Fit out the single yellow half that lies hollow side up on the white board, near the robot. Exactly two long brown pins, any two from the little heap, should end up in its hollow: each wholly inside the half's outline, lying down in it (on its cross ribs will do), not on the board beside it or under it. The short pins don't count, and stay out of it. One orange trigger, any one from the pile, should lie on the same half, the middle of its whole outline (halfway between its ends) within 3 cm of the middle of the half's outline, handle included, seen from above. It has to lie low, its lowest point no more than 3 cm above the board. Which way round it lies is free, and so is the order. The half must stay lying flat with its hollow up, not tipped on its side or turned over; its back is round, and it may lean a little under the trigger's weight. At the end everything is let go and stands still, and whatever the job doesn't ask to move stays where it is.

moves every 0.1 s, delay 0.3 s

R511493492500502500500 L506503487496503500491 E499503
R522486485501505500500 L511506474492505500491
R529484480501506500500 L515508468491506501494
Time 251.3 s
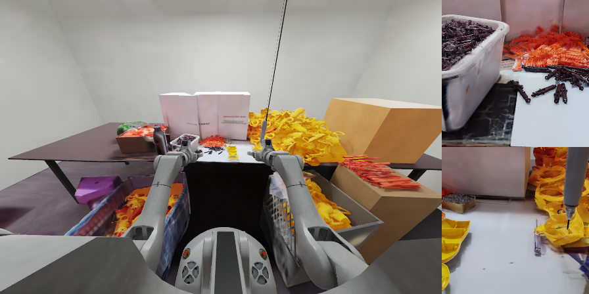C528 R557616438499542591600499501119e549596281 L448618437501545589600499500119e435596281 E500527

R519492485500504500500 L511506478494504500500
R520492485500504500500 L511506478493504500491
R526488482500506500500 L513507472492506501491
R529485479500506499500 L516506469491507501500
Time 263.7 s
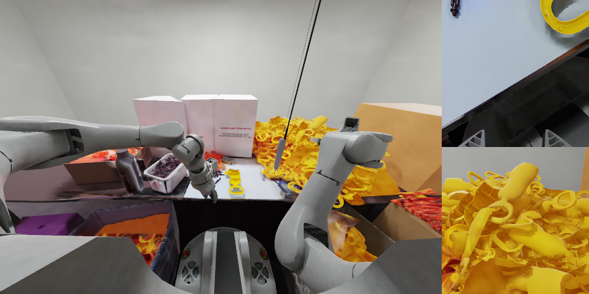C528 R626566393546535582587499451119e534582291 L483629360513596523585501447044e400516315 E500527

B521498498
B522498499
B522498499
B522498499
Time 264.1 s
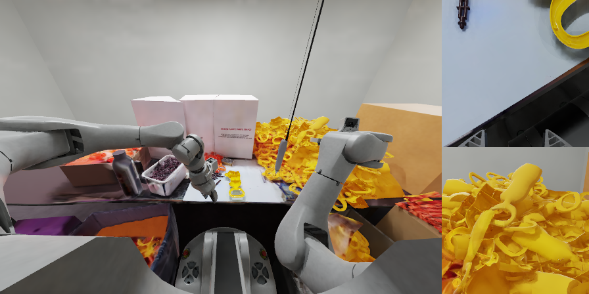C528 R630570390546535582587499451119e538586289 L487632358513596523585501447044e403520313 E500527

B522498499
B521498499
B521497499
B521497498
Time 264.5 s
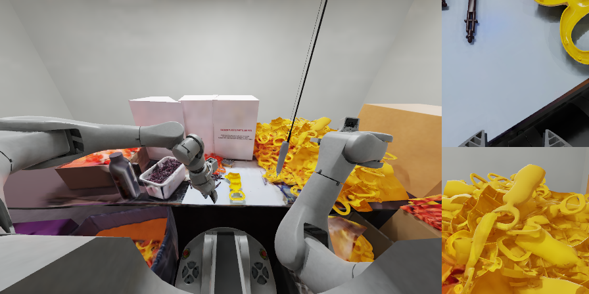C527 R630570391546535582587499451119e537586290 L486632359513596523585501447044e403520314 E500527

B521497498
B522498499
B522498499
B522498499
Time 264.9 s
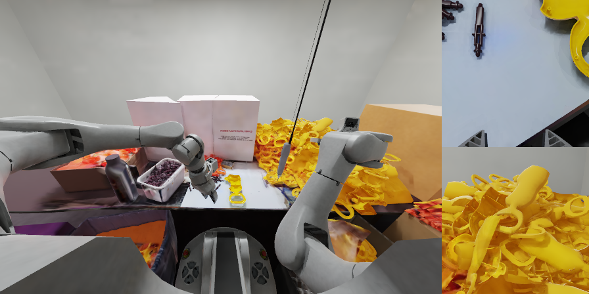C528 R631573390546535582587499451119e539589288 L488636357513596523585501447044e405523311 E500527

B522498499
B521498498
B521498498
B521498499
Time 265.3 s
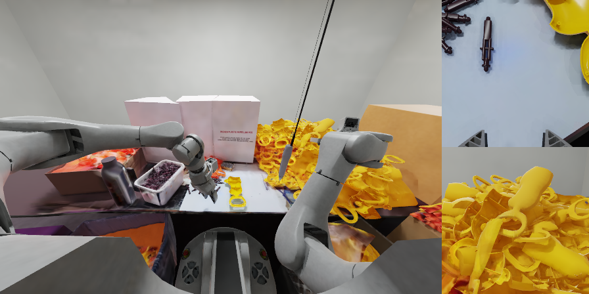C528 R635566392546535582587499452119e543583290 L492629359513596523585501447044e409517313 E500527

B521498499
B521498499
B522498499
B522498498
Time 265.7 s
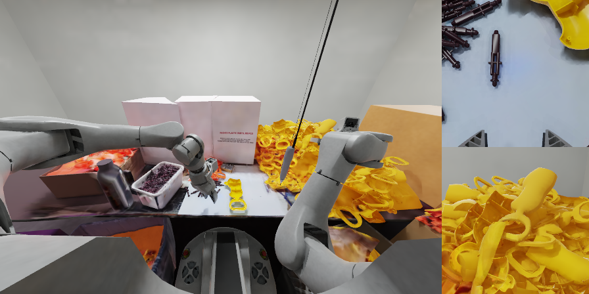C528 R629569397546535582588499452119e538585294 L486632363513596523585501448044e403519318 E500527

B522498498
B522498499
B516498499
B511498499
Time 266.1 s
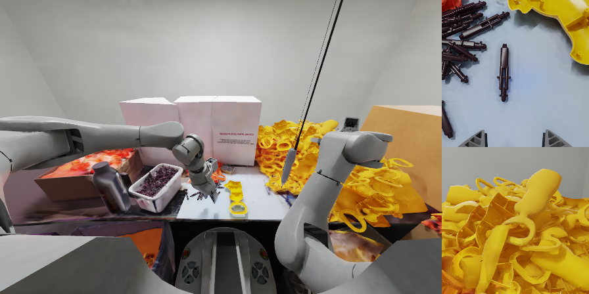C528 R628567392546535582587499451119e537584290 L485630359513596523585501447044e402518313 E500527

B507498499
hold
hold
hold
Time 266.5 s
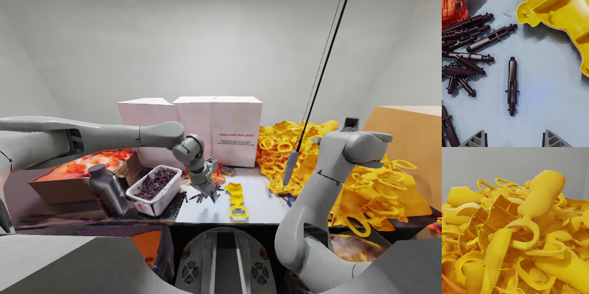C528 R630567391546535582587499451119e538583290 L487630359513596523585501447044e404517314 E500527

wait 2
L501501502
L502502504499500500500
L503503505e511488508
L503503504499501501494e513483509
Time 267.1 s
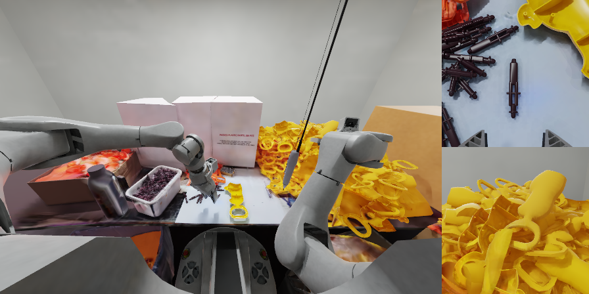C528 R630567391546535582587499451119e538583289 L487630359513596523585501447044e404517314 E500527

L504497512501501501494
L504498511
L503502506499500501500
L502503505e514486507
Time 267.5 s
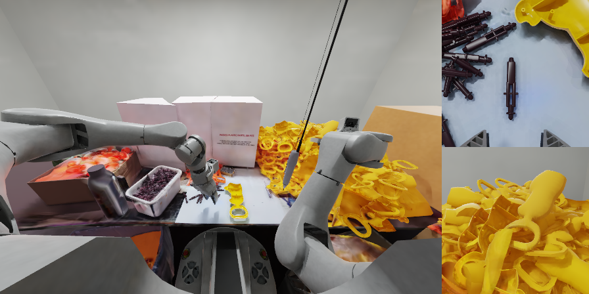C528 R630567391546535582587499451119e538583289 L488631360513597521584500446039e407513316 E500527

L503503504e515483507
L506497510500500500495
L505499509500500501495
L503502504
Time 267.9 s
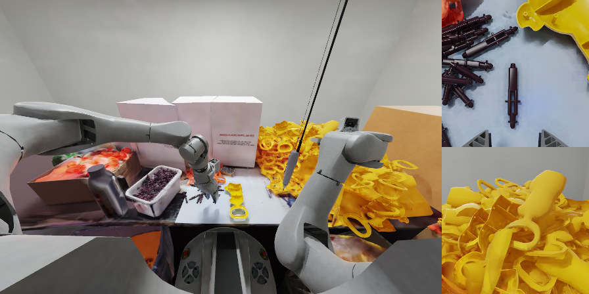C528 R630567391546535582587499451119e538583289 L489633362512597519584500446038e411511319 E500527

L502503503499501501500e512491505
L502504503498500501500e514489505
L505499508
L505500507499500500495
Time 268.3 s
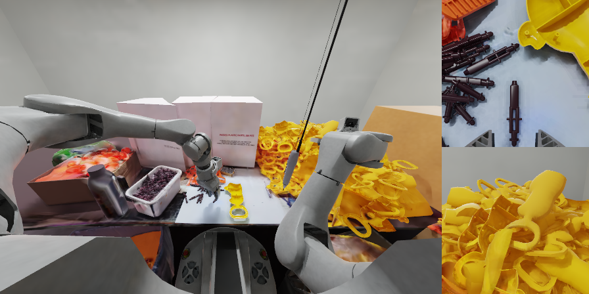C528 R630567391546535582587499451119e538583289 L491633364511598519584501446033e416508321 E500527

L504503504499500500495
L503503503499500501500
L504503503e514494505
L503503503498501501500e515493504
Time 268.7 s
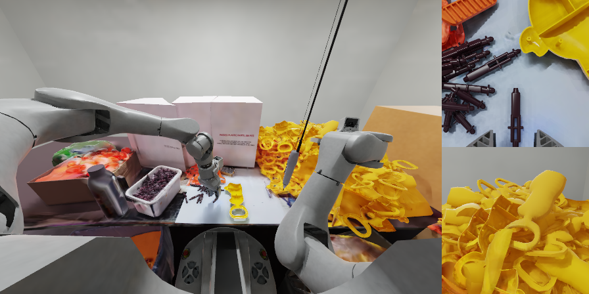C528 R630567391546535582587499451119e538583289 L492634367510598518585501447029e420506322 E500527

L505500507
L504502505499500500494
L504503503498500500494
L504503503
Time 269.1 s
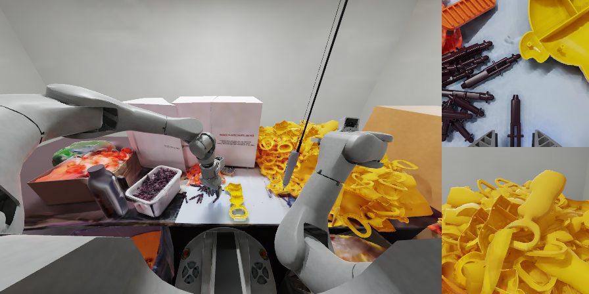C528 R630567391546535582587499451119e538583289 L493635369509598517584501446027e425504324 E500527

L504504502
L503505501499500501500
L502505501e509500503
L501506499
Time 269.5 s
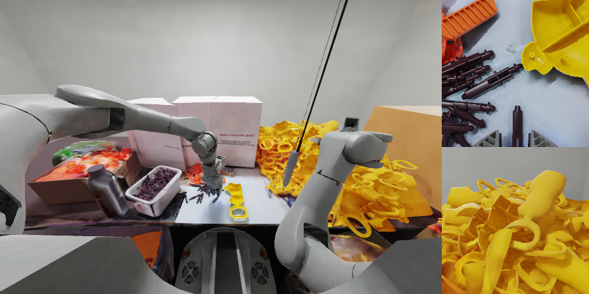C528 R630567391546535582587499451119e538583289 L494636371509598515584501446021e428505325 E500527

L501506500
L501504501
L499505500
L499505501
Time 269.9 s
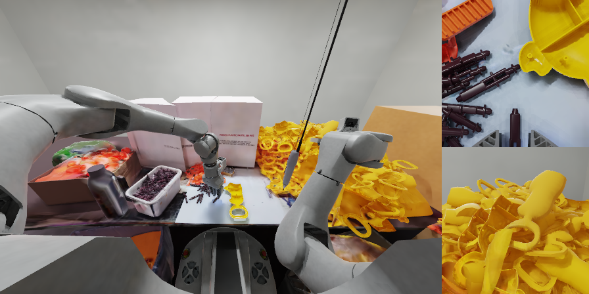C528 R630567391546535582587499451119e538583289 L495638371508599514584501446021e430505326 E500527

L499504501
L499504501
L499504501
L499503501
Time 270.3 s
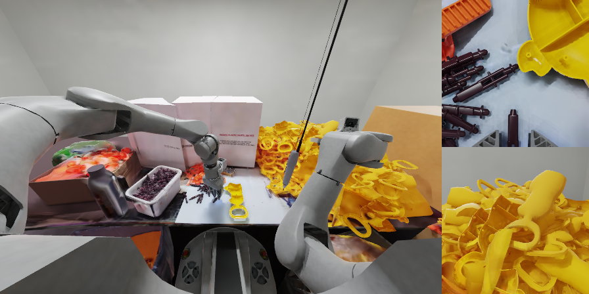C528 R630567391546535582587499451119e538583289 L495639371508599514584501446021e431506326 E500527

L499503501
L499503501
L499504501
L499504501
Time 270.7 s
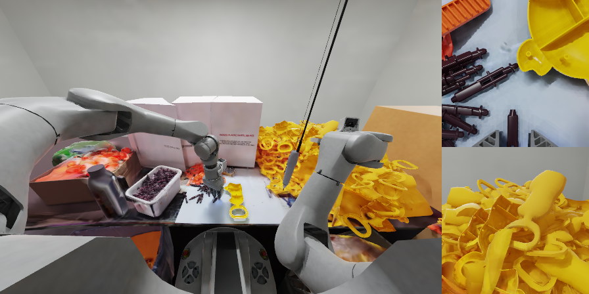C528 R630567391546535582587499451119e538583289 L495640371508599514584501446021e431507326 E500527

L500500500
hold
L500499500
hold
L500500500500500500489
L500501500500500500489
L500501500500500500491
hold
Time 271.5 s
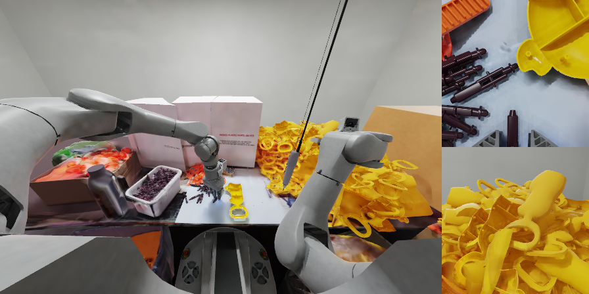C528 R630567391546535582587499451119e538583289 L495640371508599514584501446018e431507326 E500527

hold
hold
hold
hold
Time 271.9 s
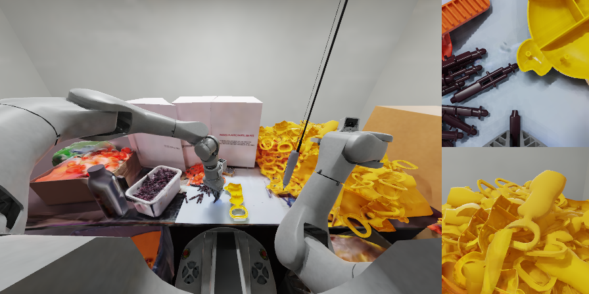C528 R630567391546535582587499451119e538583289 L495640371508599514584501446004e431507326 E500527

L499485500
L499469500
L500460500
L500458501
L500474501
L500489502
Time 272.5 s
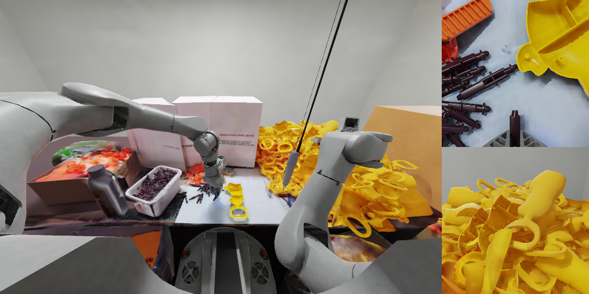C528 R630567391546535582587499451119e538583289 L495634371508599514585501447004e430503325 E500527

L500498499
L500498499
L500498499
hold
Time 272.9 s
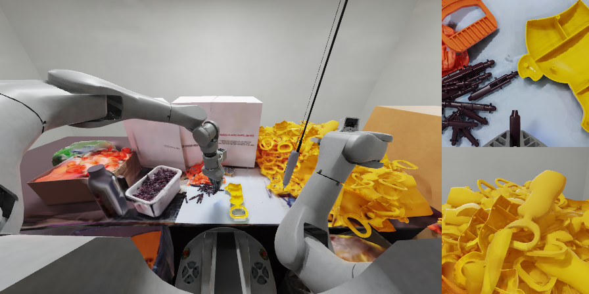C528 R630567391546535582587499451119e538583289 L495626371508599515584501446004e429498324 E500527

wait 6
L510501503498494497500
L520502506497487495500
L524503510497484494500
L524503510498484494500
L524504510498484494500e512502503
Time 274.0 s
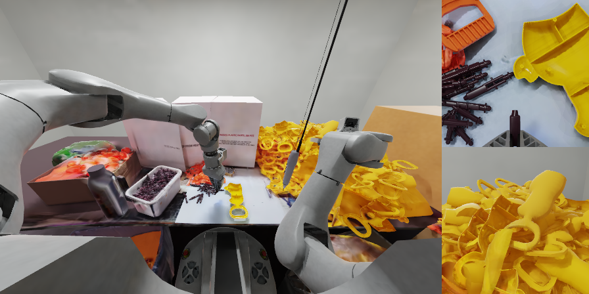C528 R630567391546535582587499451119e538583289 L497625371510599513587498451004e430498324 E500527

L525504509498485494500e512502503
L524502511499485494500
L524503510499484493500
L524504509499484493500
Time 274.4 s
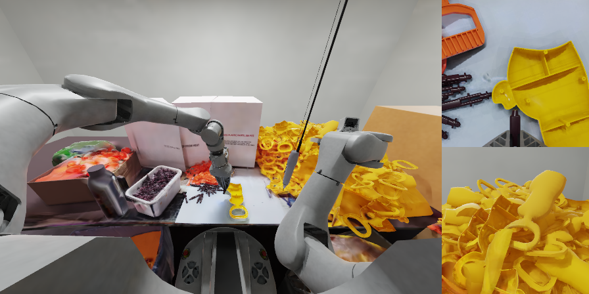C528 R630567391546535582587499451119e538583289 L507626374516598512595488472004e433501326 E500527

L522504507500486494500
L514504504500491497500
L510507502500493498500
L510509503500494497500
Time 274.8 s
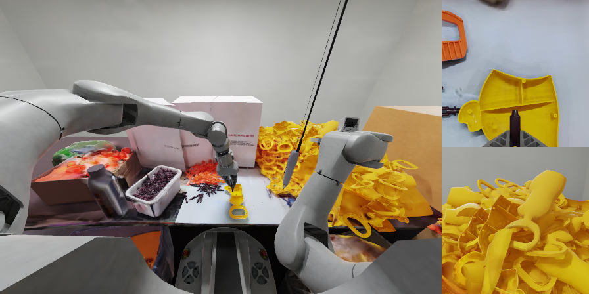C528 R630567391546535582587499451119e538583289 L517626378522596514597479493004e435503327 E500527

L509510502500494497500
L508508502500495498500e498514502
L507507501500496498500e498514502
L502508501
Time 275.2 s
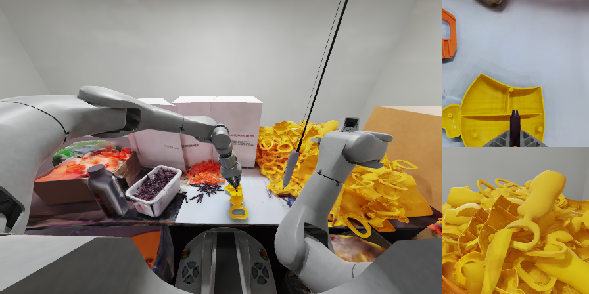C528 R630567391546535582587499451119e538583289 L521629379524596517597475503004e436506327 E500527

L500507502
L500506503
L499507503
L499507503
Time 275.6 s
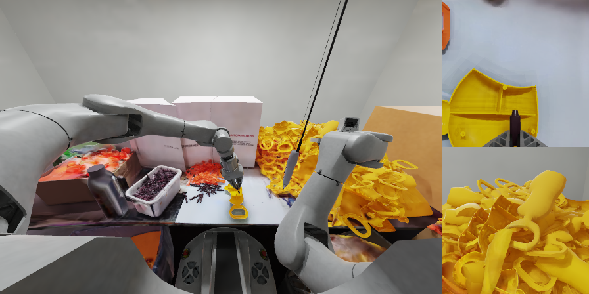C528 R630567391546535582587499451119e538583289 L524631379526595517596473508004e435510328 E500527

L499505503501500500517
L499503503501500500517e498507500
L498503503500500501511e498506500
L498503501
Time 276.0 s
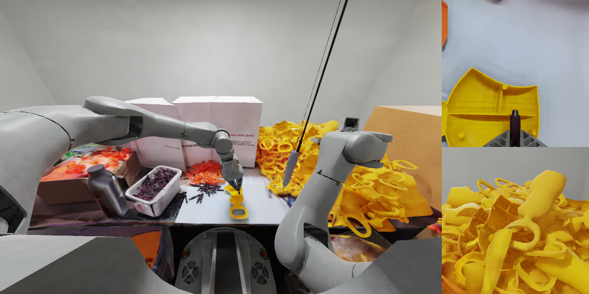C528 R630567391546535582587499451119e538583289 L524632379526595517596472507007e436511328 E500527

L499502501
hold
hold
hold
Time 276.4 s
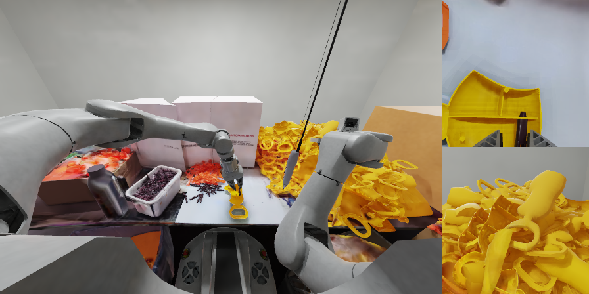C528 R630567391546535582587499451119e538583289 L524633379526595517596473508019e435512328 E500527

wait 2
L492482499501503501500
L484463496501506502500
L474470496501511503508
L466488494501514503508
L469499495502512503505
L470500495502511503507
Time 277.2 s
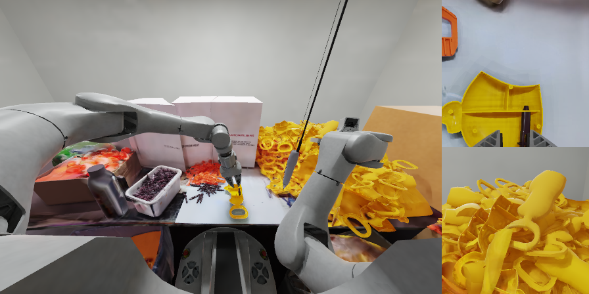C528 R630567391546535582587499451119e538583289 L520625378524596516597475501021e432508327 E500527

L467500493502513504507
L470500494502511503505
L470500494502512502508
L466501493502514503507e483491490
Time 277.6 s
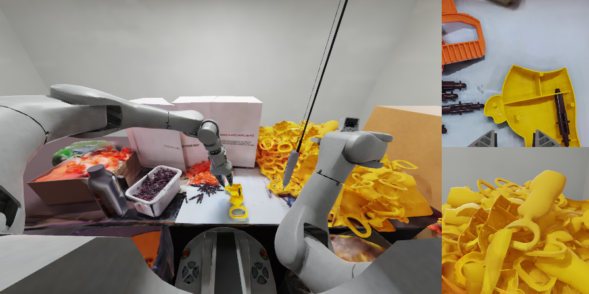C528 R630567391546535582587499451119e538583289 L507624376523596515596480482030e425504324 E500527

L470501493502511503500e486492492
L471500494502511503506
L467502492503514503506
L471503493502511502500
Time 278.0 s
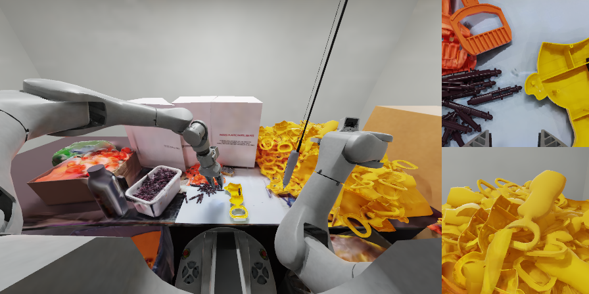C528 R630567391546535582587499451119e538583289 L495625374521597514592485465037e418502321 E500527

L471504492502511502500
L467506492503513502500
L472505492502511501500
L472506491502511501500
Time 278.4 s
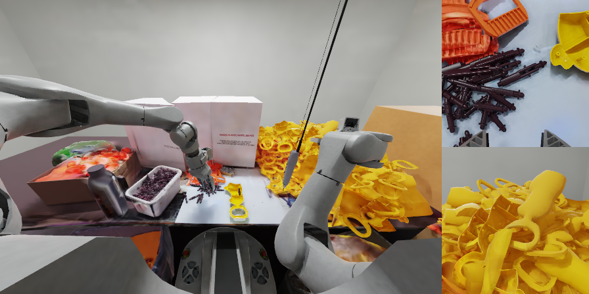C528 R630567391546535582587499451119e538583289 L483626372520597514585490449042e411500317 E500527

L472508492503512501500
L474508491502511501500e479509484
L485505493501506501500
L487506492500504500500
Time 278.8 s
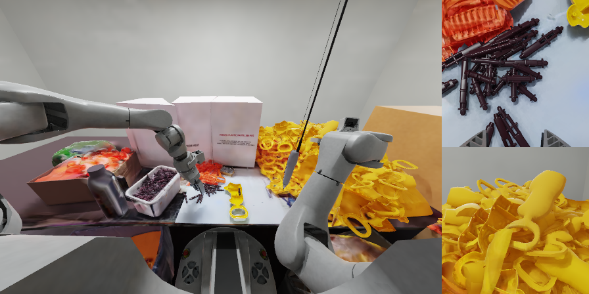C528 R630567391546535582587499451119e538583289 L471628370520597516575495434042e404502311 E500527

L487505495501506500500
L486505494501506500500
L490504494501504500500
L493502497501503500500
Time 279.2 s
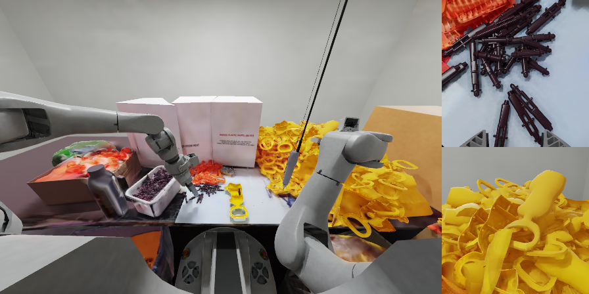C528 R630567391546535582587499451119e538583289 L464630369520597516568498426042e398504307 E500527

L495501498500503500500
L495501498500503500500
L494502498
L495502498501502499500
